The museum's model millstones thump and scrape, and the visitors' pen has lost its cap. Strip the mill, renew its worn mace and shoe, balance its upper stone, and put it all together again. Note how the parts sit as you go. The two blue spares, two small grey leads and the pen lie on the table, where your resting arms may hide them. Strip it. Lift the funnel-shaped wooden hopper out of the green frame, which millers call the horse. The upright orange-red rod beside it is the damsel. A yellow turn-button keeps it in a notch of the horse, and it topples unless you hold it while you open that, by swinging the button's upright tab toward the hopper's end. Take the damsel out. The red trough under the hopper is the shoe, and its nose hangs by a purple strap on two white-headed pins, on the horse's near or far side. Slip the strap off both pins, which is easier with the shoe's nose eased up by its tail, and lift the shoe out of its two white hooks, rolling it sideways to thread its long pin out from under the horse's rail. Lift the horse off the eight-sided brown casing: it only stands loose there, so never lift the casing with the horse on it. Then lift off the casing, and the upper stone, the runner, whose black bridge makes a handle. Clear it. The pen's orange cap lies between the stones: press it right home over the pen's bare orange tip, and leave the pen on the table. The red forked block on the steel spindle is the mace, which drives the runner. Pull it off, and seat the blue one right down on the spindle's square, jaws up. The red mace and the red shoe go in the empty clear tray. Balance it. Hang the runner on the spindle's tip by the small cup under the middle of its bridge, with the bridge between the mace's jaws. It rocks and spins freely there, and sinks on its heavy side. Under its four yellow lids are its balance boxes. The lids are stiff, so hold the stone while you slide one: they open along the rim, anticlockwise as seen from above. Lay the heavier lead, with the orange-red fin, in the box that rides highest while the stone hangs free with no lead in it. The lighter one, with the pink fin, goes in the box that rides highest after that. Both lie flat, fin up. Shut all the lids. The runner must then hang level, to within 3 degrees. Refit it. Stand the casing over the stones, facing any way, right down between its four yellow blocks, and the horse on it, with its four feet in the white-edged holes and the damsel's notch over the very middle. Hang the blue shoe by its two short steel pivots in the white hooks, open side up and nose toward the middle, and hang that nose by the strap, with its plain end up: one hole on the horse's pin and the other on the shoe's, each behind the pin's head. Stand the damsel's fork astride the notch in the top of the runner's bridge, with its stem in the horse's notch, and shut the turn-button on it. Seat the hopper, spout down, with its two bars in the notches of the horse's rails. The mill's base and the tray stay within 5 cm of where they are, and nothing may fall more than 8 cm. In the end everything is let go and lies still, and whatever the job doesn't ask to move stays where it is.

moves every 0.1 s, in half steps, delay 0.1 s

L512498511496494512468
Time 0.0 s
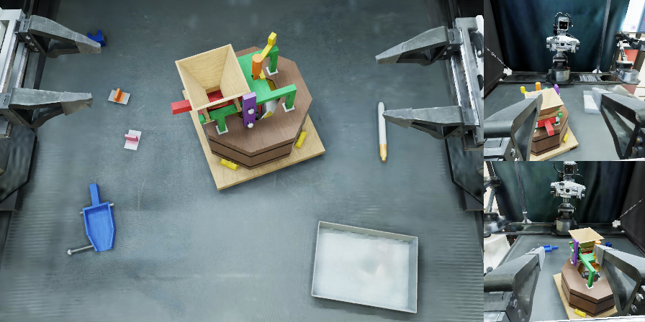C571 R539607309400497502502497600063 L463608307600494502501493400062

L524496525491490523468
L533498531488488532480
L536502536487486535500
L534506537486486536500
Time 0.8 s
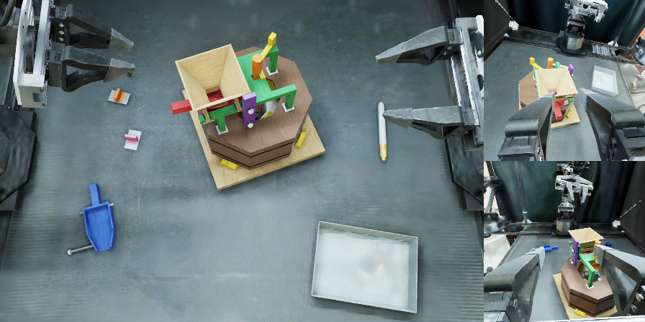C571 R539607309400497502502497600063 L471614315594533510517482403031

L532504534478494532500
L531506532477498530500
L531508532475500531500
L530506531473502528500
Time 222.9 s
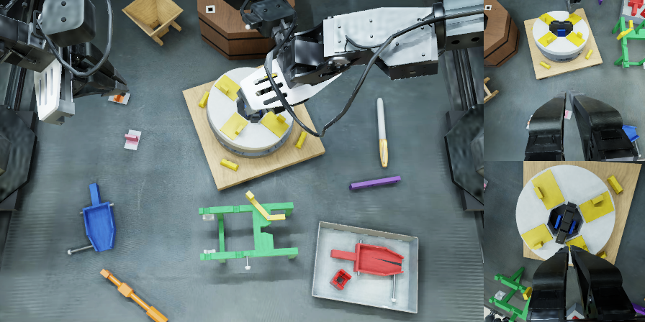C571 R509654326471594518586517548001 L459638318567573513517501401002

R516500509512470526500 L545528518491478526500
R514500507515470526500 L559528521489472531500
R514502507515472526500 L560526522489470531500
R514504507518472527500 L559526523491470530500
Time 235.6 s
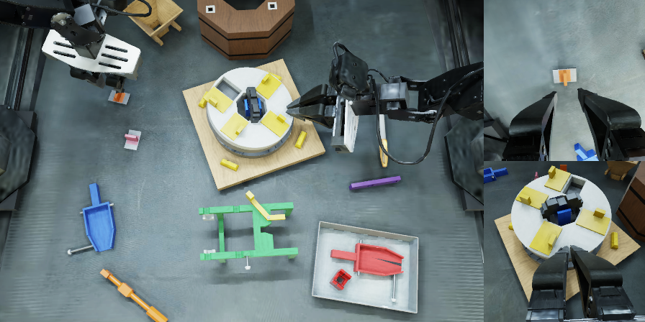C571 R519664329412544521522498598001 L443674338501600509597502475025

R511526502499502491500 L495514503
R513526501499502491500 L495514503
R514526503499502491500 L497512502
R513526501497502492500 L495512503
R513526501499502491500 L495512503
R513526501499502491500 L497512502
R513528501499502491500 L496512501
R513526501499502491500 L497512499
R513528501499502491500 L496512501
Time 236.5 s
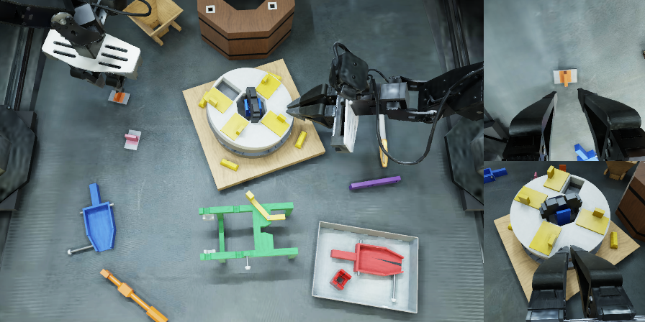C571 R519664329413544521523498597001 L443674338501600509597502475025

R513526501499502491500 L497510502
R514526503499502491500 L497510502
R514528503499502491500 L498510501
R514526503499502491500 L497512502
R513526501499500491500 L497510499
R514526503499502491500 L496512501
R513526501499502491500 L498510501
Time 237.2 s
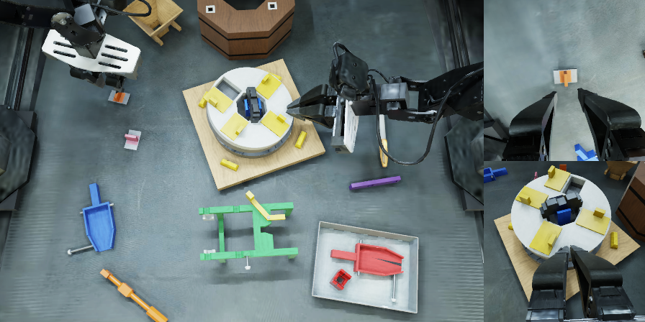C571 R519664329413544521522497597001 L443674338501600509597502475025

R513528501497502492500 L498510501
R512526504497502492500 L496510501
R512526504500502493500 L496510501
R513526501500502493500 L498510501
R511526502497502492500 L497512502
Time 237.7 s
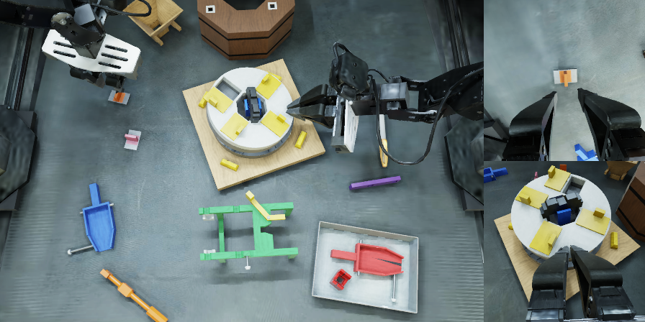C571 R519664329413544521522497597001 L443674338501600509597502475025

R511526502497502492500 L497512499
R511526502497502492500 L496510501
R511526502499502491500 L497512502
R513526501499502491500 L497510502
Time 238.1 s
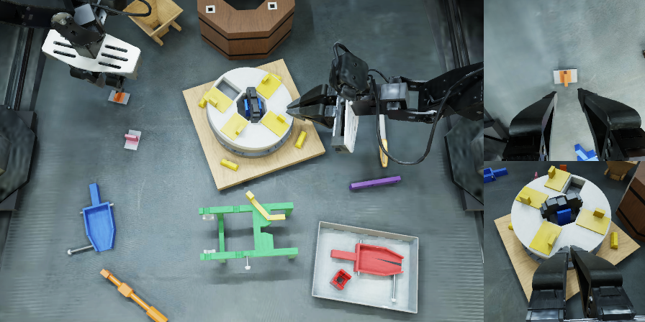C571 R519664329412544521522497597001 L443674338501600509597502475025

R513526501499502491500 L496536505
R514526503497502492500 L498562508
R513528501499502491500 L494568506496500505500
R511526502499502491500 L493560504
R513528501499502491500 L494538502
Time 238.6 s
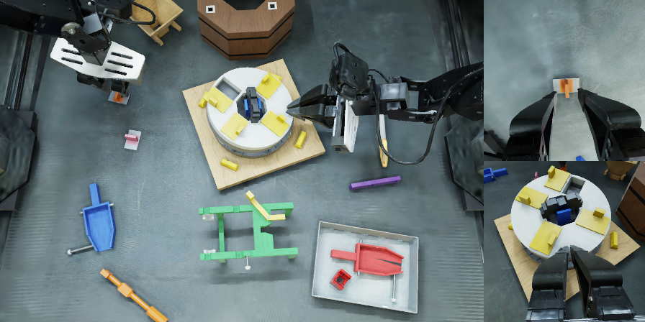C571 R519664329413544521522498597001 L443682339500600509597502475025

R512526504497502492500 L496522501
R511526502499502491500 L494514499498500504474
R513526501499502491500 L494512499498500504474
R513526501499502491500 L494514499498500504487
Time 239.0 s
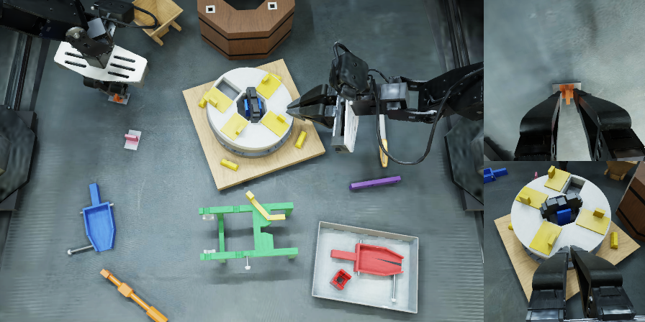C571 R519664329413544521522498597001 L443684340500600509597502475009

R513528501499502491500 L494514499
R513526501499502491500 L493512500
R514526503499502491500 L493512500
R513528501499502491500 L494512499
R514528503497502492500 L494514499
R513526501499502491500 L504476499499502503497
R511526502499502491500 L513440501499504503497
R511526502499502491500 L555420497501510504497
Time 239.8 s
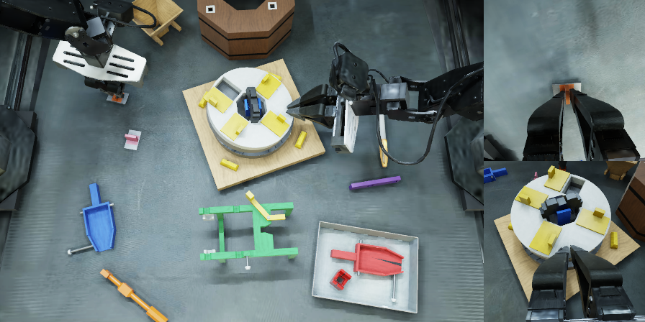C571 R519664329413544521522498597001 L443682340499600509597503475004

R513526501499502491500 L588422492498516508497
R512526504497502492500 L613432485498524511497
R511526502499502491500 L618438486498524511497
R511526502500502493500 L620438485498524511497
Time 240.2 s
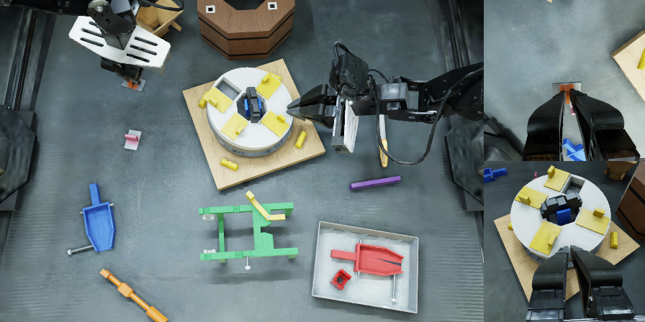C571 R519664329413544521522498597001 L456668338496600509594507466004

R514526503499502491500 L620438485498524511497
R511524502497500492500 L607448487499522510497
R511526502497502492500 L593458488499520510497
R512526504499502491500 L585464491500518507497
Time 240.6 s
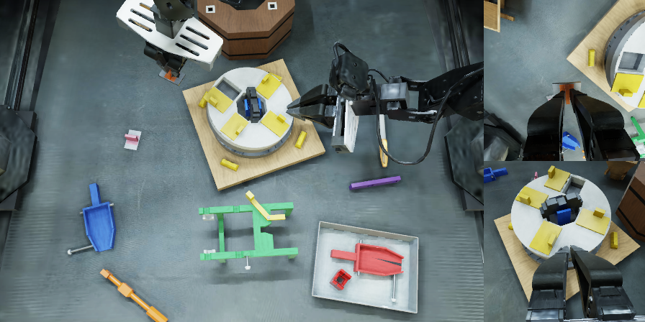C571 R519664329413544521522497598001 L474657336491599508588512455004

R514526503499502491500 L559476494501512504497
R511526502500502493500 L562488495501512504497
R511526502497502492500 L568496493499514506497
R513526501497502492500 L571498491499514506497
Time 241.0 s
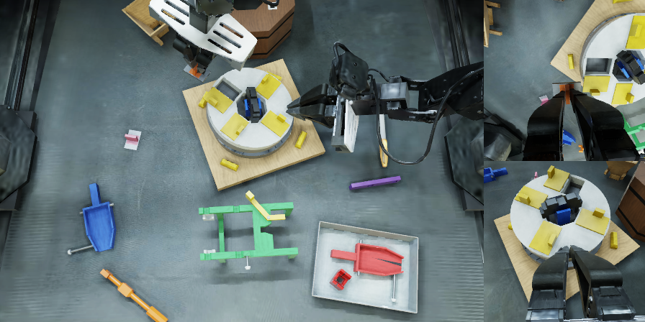C571 R519664329413544521522497597001 L484653335488599509584515448004

R513526501499502491500 L561498491501512504497
R511524502500502493500 L540498492501508502497
R511526502499502491500 L527510497501506502497
R511526502497502492500 L521518498
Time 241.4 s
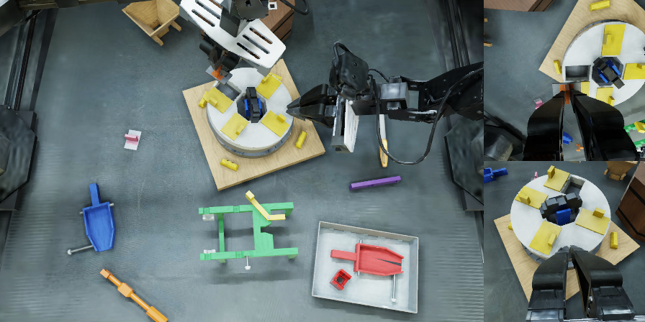C571 R519664329413544521522497597001 L492653333485598509581517444004

R514526503497502492500 L518524498
R513526501499502491500 L518522495500506500497
R513526501499502491500 L519518497
R513528501499502491500 L517516496
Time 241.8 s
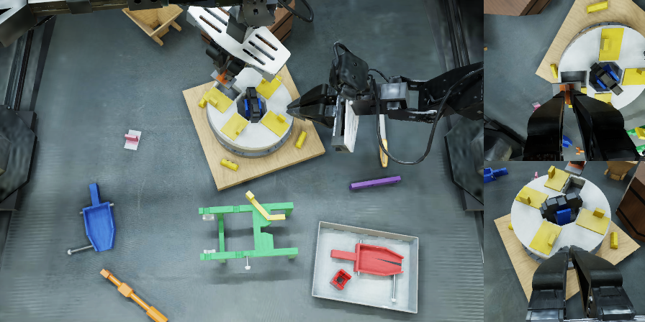C571 R519664329413544521522498597001 L493656333484598509580518443004

R513528501499502491500 L517516496
R514526503499502491500 L518516495502504499497
R511526502497502492500 L515510497
R511526502499502491500 L512506497
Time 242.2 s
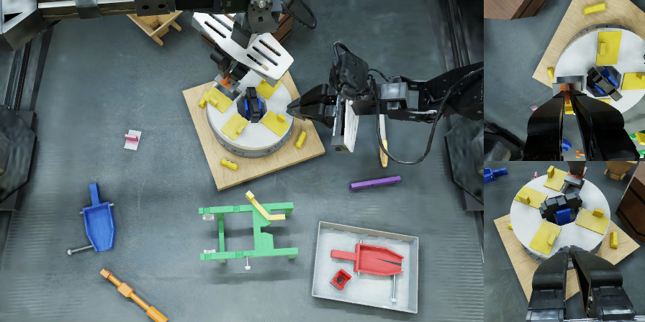C571 R519664329413544521522498597001 L494659333484598509579519442004

R513526501499502491500 L512500497
R513526501499502491500 L511500498
R512526504499502491500 L509500499
R513526501499502491500 L508500497
R514528503499502491500 L508500497
R513526501499502491500 L509500499
R513528501499502491500 L508500497
R511528502499502491500 L508498497
R513528501499502491500 L509498499
R513526501500502493500 L508498497
R511524502500502493500 L508502497
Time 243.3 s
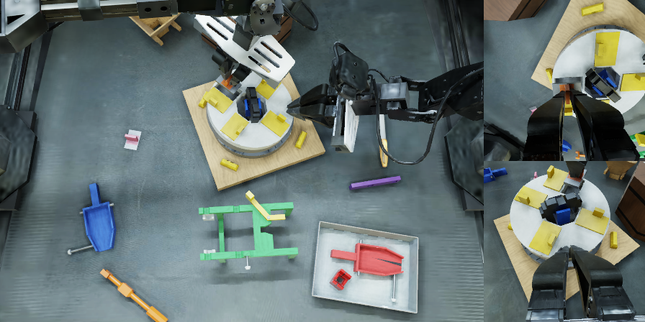C571 R519664329413544521523498597001 L495659333484598510579519442004

R511526502499500491500 L509500499
R511526502497502492500 L505500497
R511526502497502492500 L506502498
R513526501497502492500 L508498497
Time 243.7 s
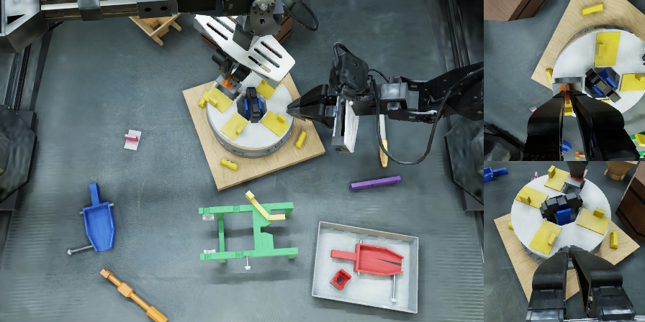C571 R519664329413544521522497597001 L495659333484598510579519442004

R511524502497502492500 L508500497
R511524502497502492500 L508502497
R511526502500502493500 L508500497
R513528501499502491500 L508502497
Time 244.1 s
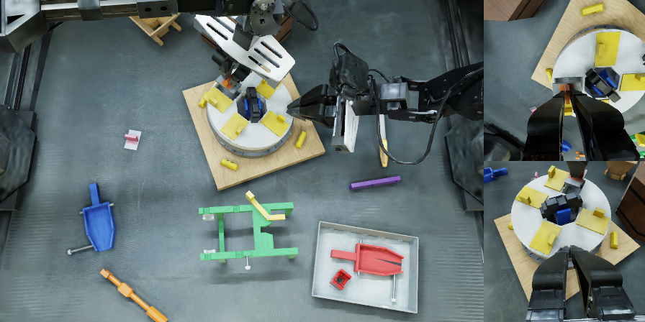C571 R519664329413544521522497597001 L495659333484598510579519442004

R511526502497502492500 L507500496
R511526502497502492500 L505500497
R513526501499502491500 L504500499
R513526501499502491500 L506500501
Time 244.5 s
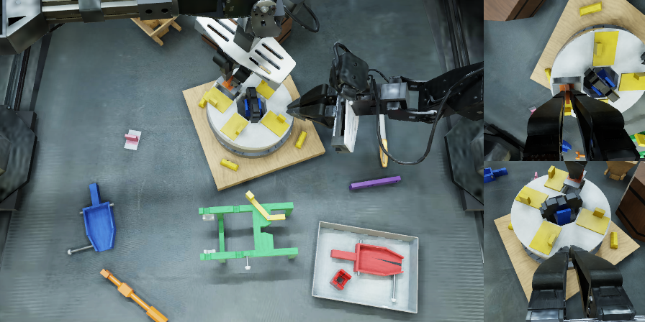C571 R519664329413544521522497597001 L495659332484598510579519441004

R512526504497502492500 L504498502
R511526502499502491500
R511526502499502491500
R513526501499502491500
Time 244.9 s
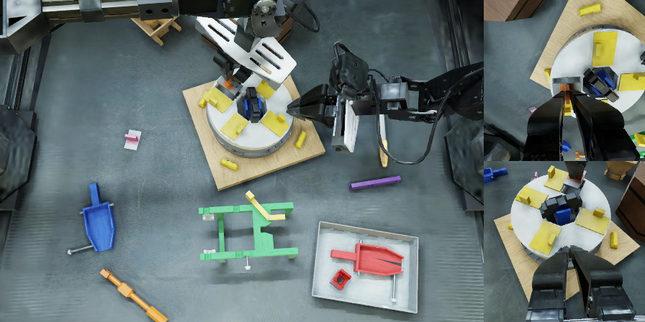C571 R519664329413544521522498597001 L495659332484598510579519441004

R511526502497502492500
R513528501499502491500
R512526499499502491500 L499506498500498500497
R513526501499502491500 L495514496499498503497
R511526502499502491500 L493514497
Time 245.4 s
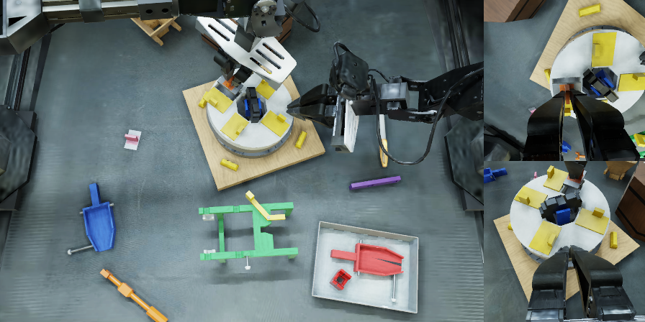C571 R519664329413544521523498597001 L496659333485598510579518441004

R511526502500500493500 L491514497498496501497
R511526502499500491500 L489516495
R511526502499502491500 L491516497
R511524502497502492500 L493512500
